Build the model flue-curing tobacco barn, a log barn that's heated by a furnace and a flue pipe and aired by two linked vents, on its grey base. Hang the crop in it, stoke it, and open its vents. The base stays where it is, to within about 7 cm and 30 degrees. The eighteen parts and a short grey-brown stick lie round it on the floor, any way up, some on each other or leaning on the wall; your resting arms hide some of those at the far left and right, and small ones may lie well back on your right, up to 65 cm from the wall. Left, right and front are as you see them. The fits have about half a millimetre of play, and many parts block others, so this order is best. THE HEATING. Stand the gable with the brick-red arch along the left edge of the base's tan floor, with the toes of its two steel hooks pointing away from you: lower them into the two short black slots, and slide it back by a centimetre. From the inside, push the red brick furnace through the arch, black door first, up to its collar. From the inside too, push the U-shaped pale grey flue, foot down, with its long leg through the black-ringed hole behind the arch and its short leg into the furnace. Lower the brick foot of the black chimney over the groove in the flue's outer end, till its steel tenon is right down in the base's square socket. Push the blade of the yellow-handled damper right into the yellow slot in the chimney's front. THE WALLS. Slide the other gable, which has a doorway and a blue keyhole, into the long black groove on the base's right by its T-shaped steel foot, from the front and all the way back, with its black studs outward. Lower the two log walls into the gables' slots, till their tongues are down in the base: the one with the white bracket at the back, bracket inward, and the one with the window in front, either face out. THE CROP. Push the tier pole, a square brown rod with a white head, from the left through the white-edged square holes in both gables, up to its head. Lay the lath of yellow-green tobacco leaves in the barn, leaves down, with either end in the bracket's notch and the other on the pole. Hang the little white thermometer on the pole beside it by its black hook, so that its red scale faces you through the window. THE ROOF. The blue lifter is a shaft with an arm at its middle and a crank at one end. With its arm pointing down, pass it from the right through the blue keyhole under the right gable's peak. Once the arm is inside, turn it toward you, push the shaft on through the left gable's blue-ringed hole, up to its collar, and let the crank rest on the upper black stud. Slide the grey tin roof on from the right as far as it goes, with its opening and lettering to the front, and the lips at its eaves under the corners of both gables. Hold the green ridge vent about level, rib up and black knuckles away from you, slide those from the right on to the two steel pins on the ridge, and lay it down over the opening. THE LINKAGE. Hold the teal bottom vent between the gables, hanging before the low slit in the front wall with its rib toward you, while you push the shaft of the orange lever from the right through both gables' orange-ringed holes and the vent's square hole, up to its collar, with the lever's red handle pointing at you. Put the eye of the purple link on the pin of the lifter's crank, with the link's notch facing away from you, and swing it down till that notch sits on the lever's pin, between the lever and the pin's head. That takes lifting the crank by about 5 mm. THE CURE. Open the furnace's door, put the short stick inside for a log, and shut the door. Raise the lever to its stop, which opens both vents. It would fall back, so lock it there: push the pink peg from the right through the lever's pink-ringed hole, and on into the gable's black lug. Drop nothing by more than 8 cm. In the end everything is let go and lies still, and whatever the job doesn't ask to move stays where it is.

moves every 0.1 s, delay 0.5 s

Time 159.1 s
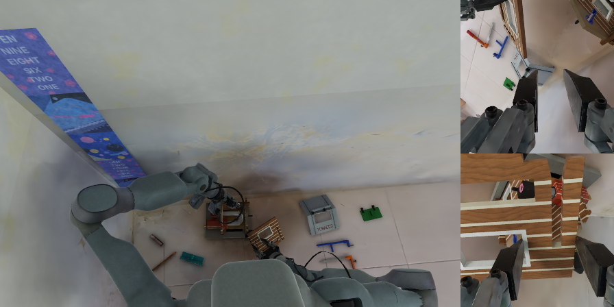C566 R521842301449564557418484444047e639751249 L507812329557581490442549565022e400699298

R488486505504497503490 L499499496
R487485505504497504490
R487484506505498504490 Le505492503
R490488505504498503490 Le506490503
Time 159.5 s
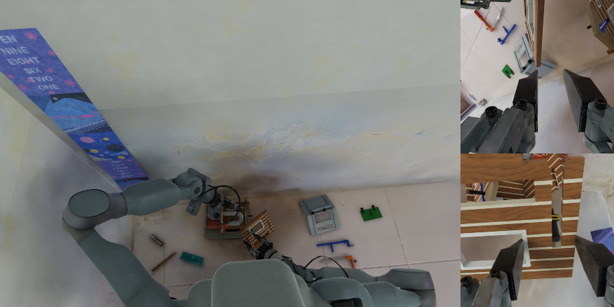C566 R512831305439551560424484437047e638752249 L507810325564577491437558552022e397698295

R493491504503498502490
R494492504503499502490
R494492504502499502490
R494493503502499502490
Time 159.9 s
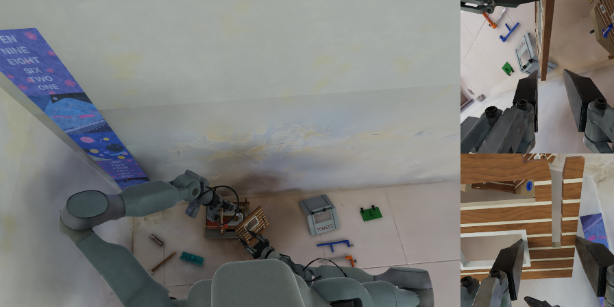C566 R507826307434545561427485433047e638753250 L506810325564576491437559550022e397697294

R495493504502499502490 Le507490504
R495494503502499501490 Le507489504
R497496503
R498497502
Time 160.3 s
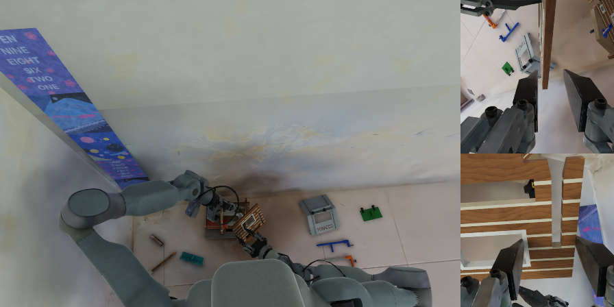C566 R505823308432541561429485431047e637754250 L506810324564576491437559550022e398695295

R499497502
R499497502
R499497502
R499498502
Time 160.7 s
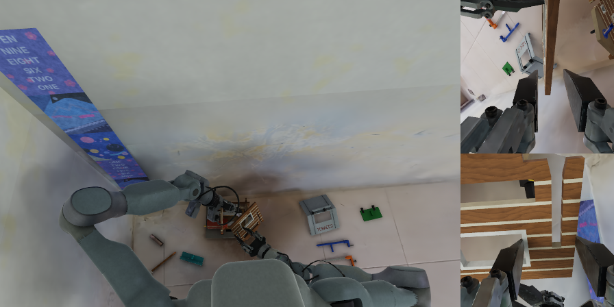C566 R503822308431539560430485430047e637754250 L506810324564576491437559550022e399693295

R499498501
hold
hold
hold
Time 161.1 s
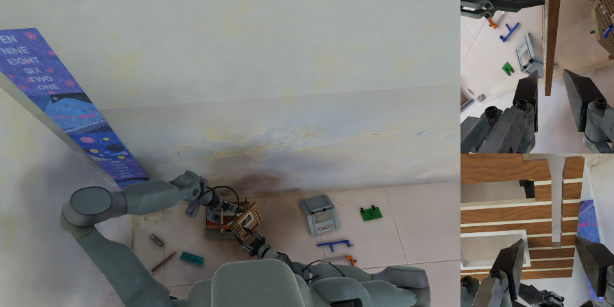C566 R503822308431539561430485430047e637754251 L506810324564576491437559550022e399693296

hold
L505507499
L509513498500500499500
L506511498
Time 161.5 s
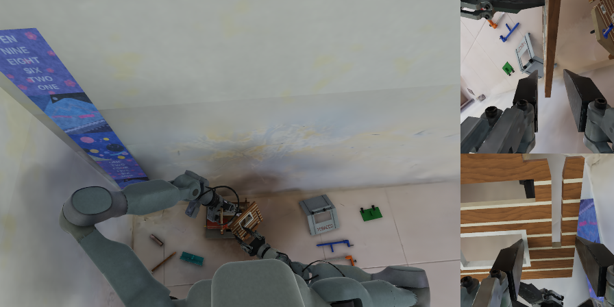C566 R503821309431539561430485430047e637754251 L506810324564576491437559550022e400694296

L505509499
L508509500
L508510499
L507508500
L506507500
L505506500
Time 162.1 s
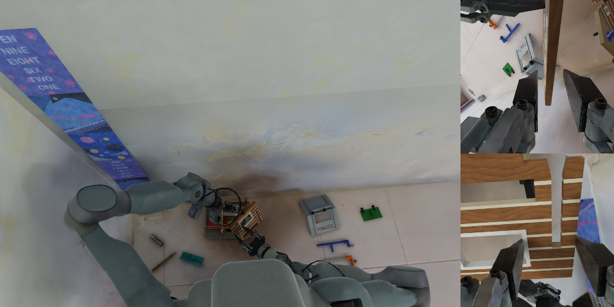C566 R503821309431539561430485430047e637754251 L509813324565575491437560550022e402696298

L505506500
L505506500
L504506500
L502503500500500500478
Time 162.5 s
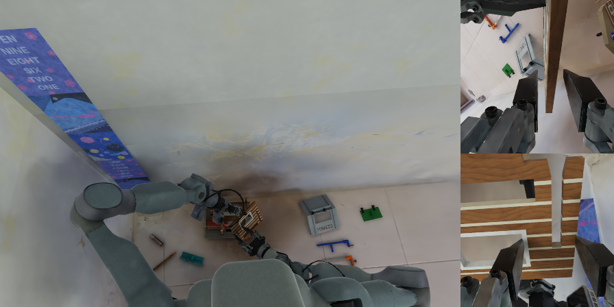C566 R503821309431539561430485430047e637754251 L512817323565576491437560550022e404698300

L501501501500500500478
L501501501500500500488
L501500500500500499494
L501500500500500499494
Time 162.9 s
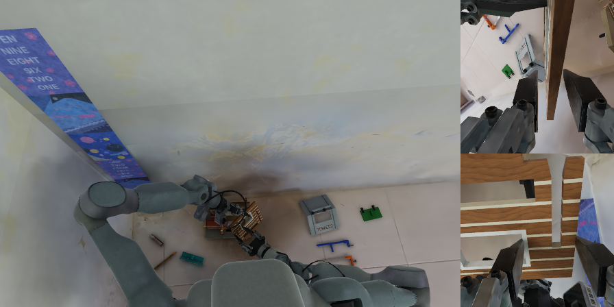C566 R503821309431539561430485430047e637754251 L514819323565576491437560550022e405699302

L501500500500500500493
hold
hold
hold
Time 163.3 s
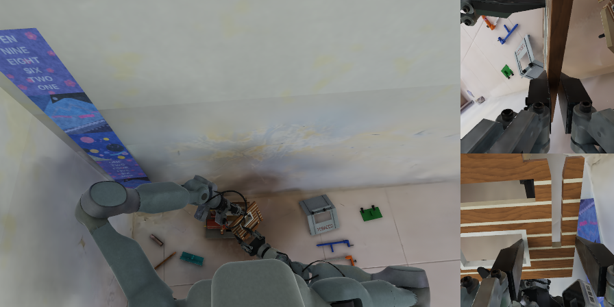C566 R503821309431539561430486430047e637754251 L514819323565576491437560550008e405700302

hold
R500500500500500501514
R500500500500500501510
R500500499500500500508
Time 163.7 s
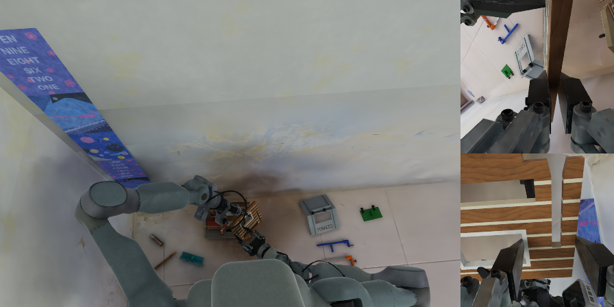C566 R503821309431539561430486430047e637754251 L514819323565576491437560550008e405700302

hold
hold
hold
hold
R507498495
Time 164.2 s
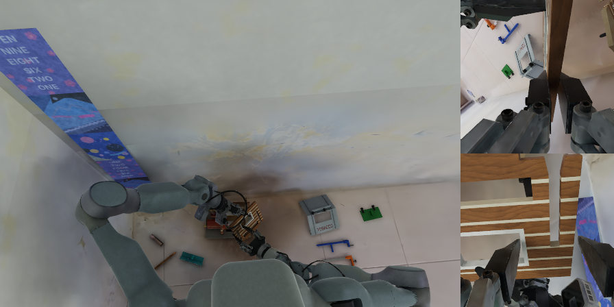C566 R503821309430538561430485430055e637754250 L514819323565576491437560550008e405700302

R511495491
R511496489
R505497493
R505498494
R506497494
R506497493
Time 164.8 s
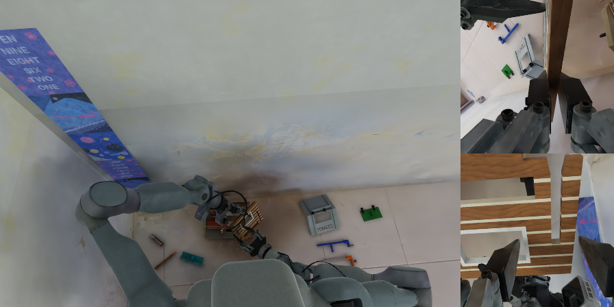C566 R505820307431538561430486430055e638752250 L514819323565576491437560550008e405700302

R505497494
R505497494
R505498494
R504498495
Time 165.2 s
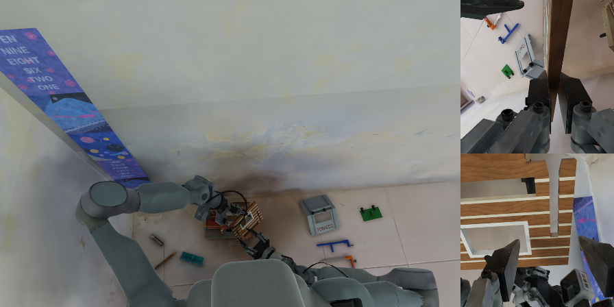C566 R508819305431538561430485430055e640749249 L514819323565576491437560550008e405700302

R502499497
hold
hold
hold
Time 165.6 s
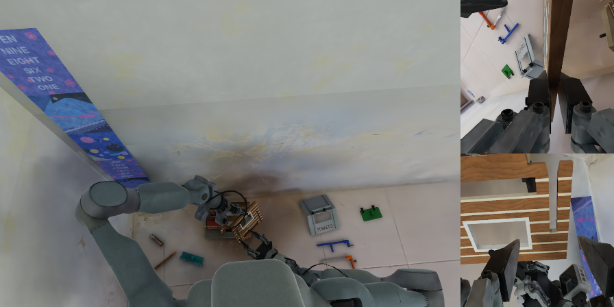C566 R510817303431538561430485430055e641746248 L514819323565576491437560550008e405700302

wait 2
L498504499505506501493
L495508498510511502493
L495509497511513502493
L495508497511513502493
L495508498511513503493
L495508497511513503493
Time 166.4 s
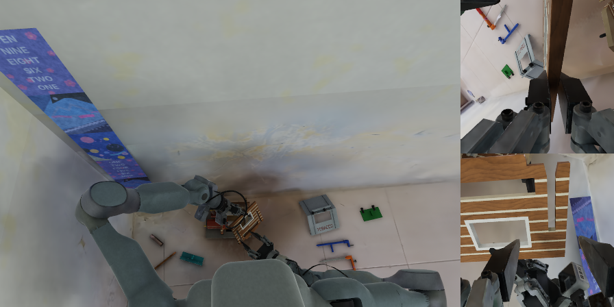C566 R510817302431538561430485430055e642745248 L513820323564576491439558554008e406700302

L496508497511513503493
L495509497510513503493
L495509498511513502493e503500502
L495509498511513502493e502501501
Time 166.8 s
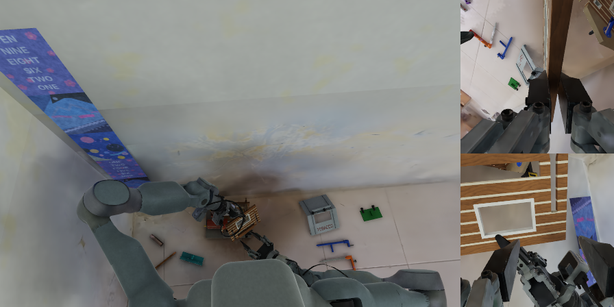C566 R510817302431538561430485430055e642745248 L511824322560580492450545574008e408699303

L495509497511512503493
L495510496511513503493
L497505497506508501493
L497504499505506501493
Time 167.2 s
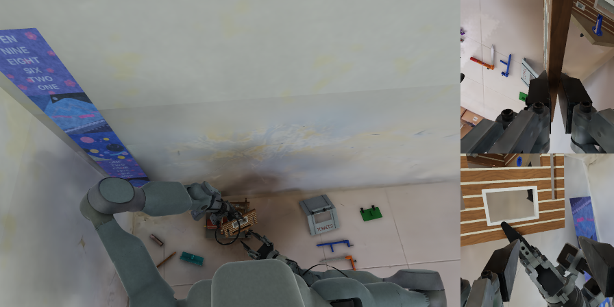C566 R510817302431538561430485430055e642745248 L509827322556583494465530589008e410697305

L497505501508508502493
L497506499507508502493
L497505498507508502493
L496506500508508502493
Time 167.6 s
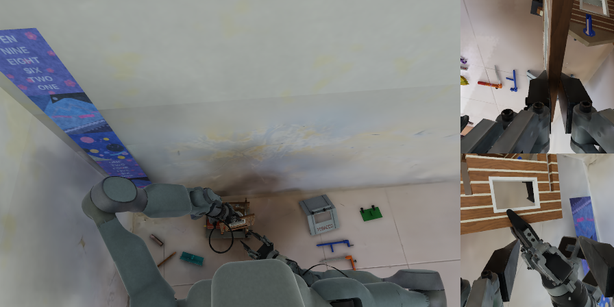C566 R510817302431538561430485430055e642745248 L507831320553585497479517596008e412697306

L497505499507509502493
L498503500504505501493
hold
hold
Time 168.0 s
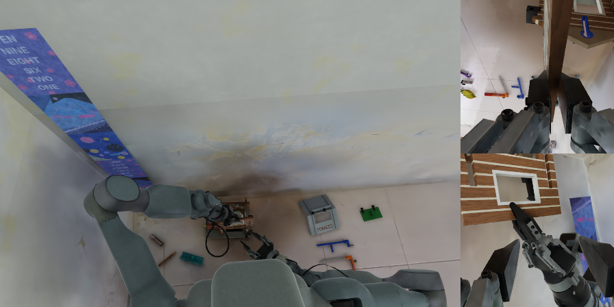C566 R510817302431538561430485430055e642745248 L505833320550586500490506599008e414696307

hold
hold
hold
L500502501
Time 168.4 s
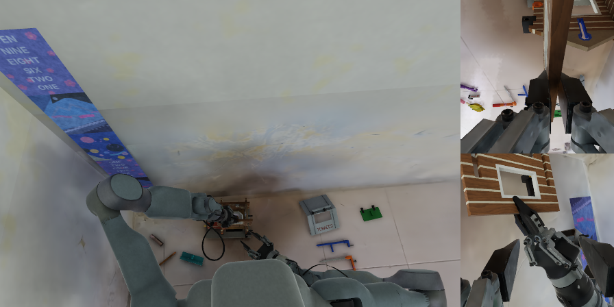C566 R510817302431538561430485430055e642745248 L505834319549587501498500600008e415696307

L500506500
L500509500
L500509499
L500507500
L500508500
L500509500
L500508500
L500505500
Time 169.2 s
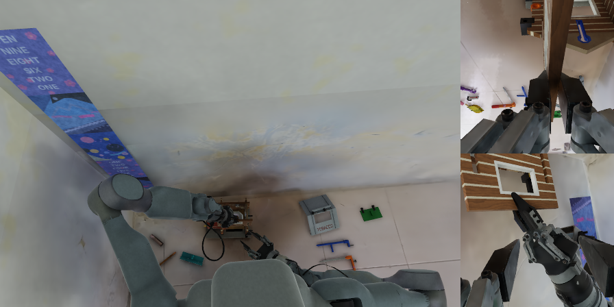C566 R510817302431538561430485430055e642745248 L505837320549587502498499600008e416697308

L500502500
hold
hold
L500509499
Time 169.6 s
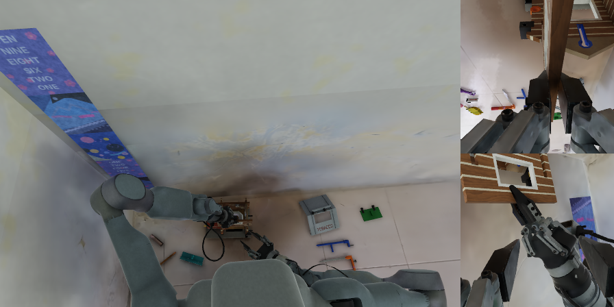C566 R510817302431538561430485430055e642745248 L505839320549587502498499600008e416699309

L500517500
L499513499
L499511500
L500511501
L500512500
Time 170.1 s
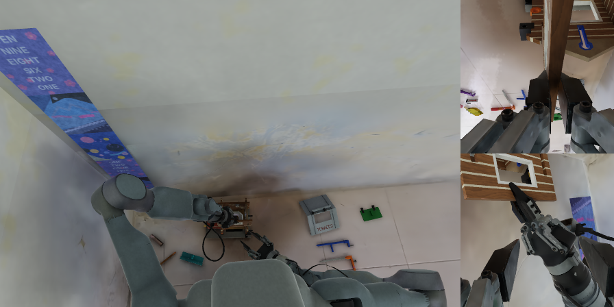C566 R510817302431538561430485430055e642745248 L505841320549587502498499600008e417701309

L500508500
L500506500
L500506500
L500506500
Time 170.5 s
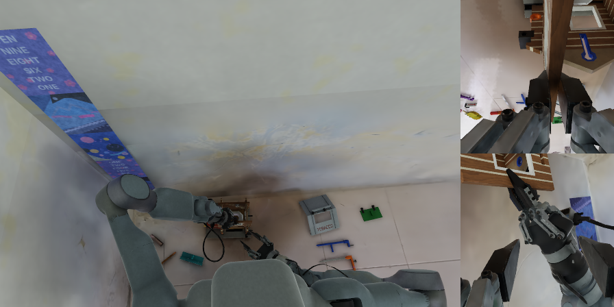C566 R510817302431538561430485430055e642745248 L505846320549587502498499600008e418704310

L500507500
L500507500
L500507500
L500504500
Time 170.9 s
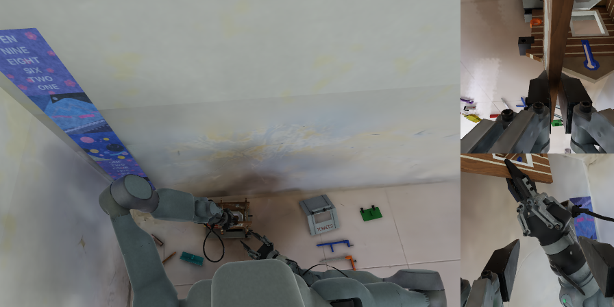C566 R510817302431538561430485430055e642745248 L505849320549587502498499600008e419707311

hold
hold
hold
L500505500
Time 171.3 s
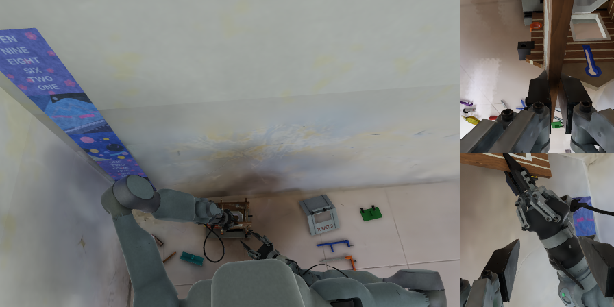C566 R510817302431538561430485430056e642745248 L505851320549587502498499600008e419709311

L500509500
L500508499
L500507499
L500506500
L500507500
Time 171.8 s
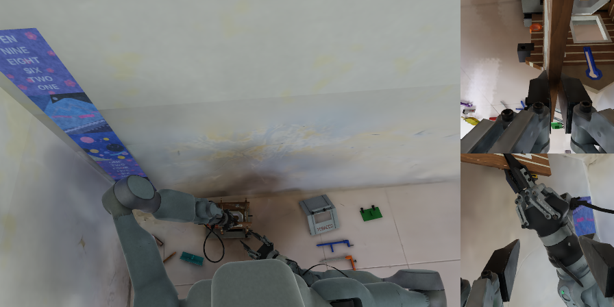C566 R510817302431538561430485430056e642745248 L505852320549587502498499600008e420710311

L500507500
L500507500
L500506500
L500504500e497506498
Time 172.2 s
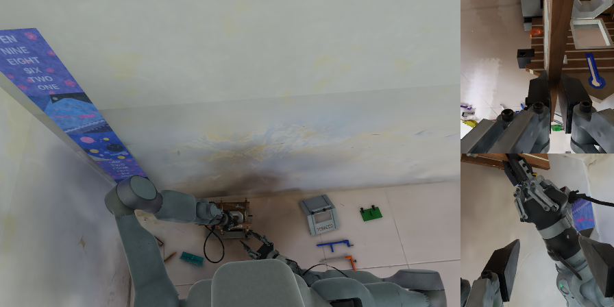C566 R510817302431538561430485430056e642745248 L505855320549587502498499600008e421712312

Le496504498
hold
hold
hold
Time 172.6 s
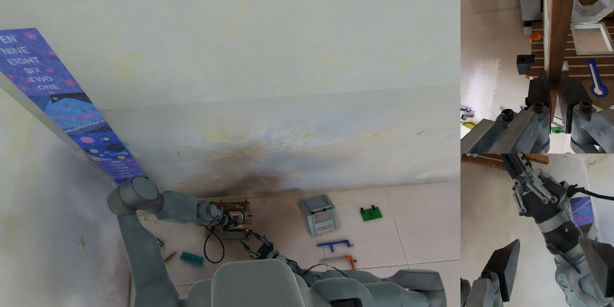C566 R510817302431538561430485430056e642745248 L505858320549587502498499600008e421714312

L500505501
L500511500
L500515500
L500514500500500499493
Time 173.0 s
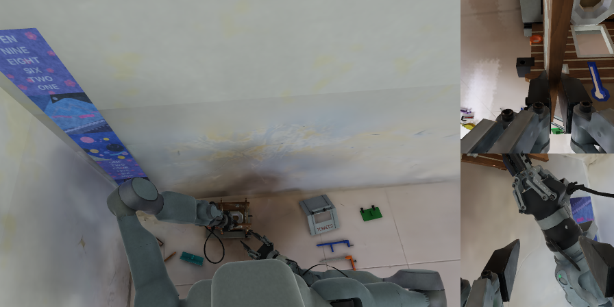C566 R510817302431538561430485430056e642745248 L505858320549587502498499600008e421716312

L500510500
L500507500
L500506500
L500507500e497509498
L500507500e497510497
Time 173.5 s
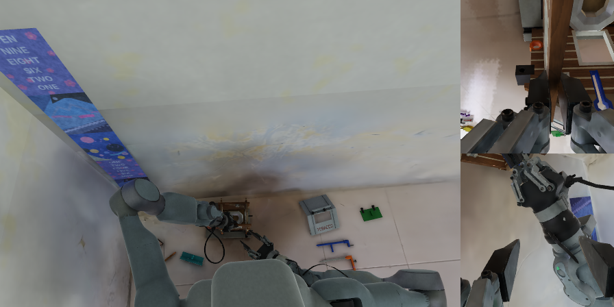C566 R510817302431538561430485430056e642745248 L505863320550587502498500600008e421719312

L500507500
L500507500
L500504500
L500502500
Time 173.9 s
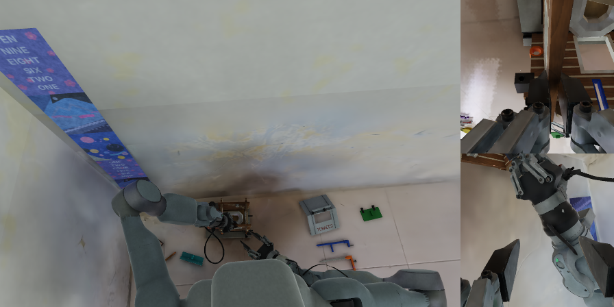C566 R510817302431538561430485430056e642745248 L505866320550587501498499600008e422722311

L500502500
L500502500
L500502500
L500502500
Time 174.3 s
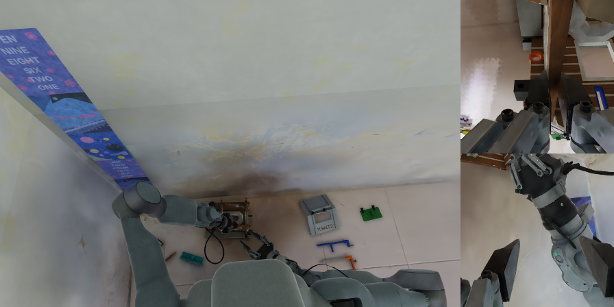C566 R510817302431538561430485430056e642745248 L505868320550586501498500600008e421725311

L500502500
L500502500
L500502500
L500502500
L500502500
L500502500
L500502500
L500502500500500500515
L500502500500500500515
L500502500500500500513
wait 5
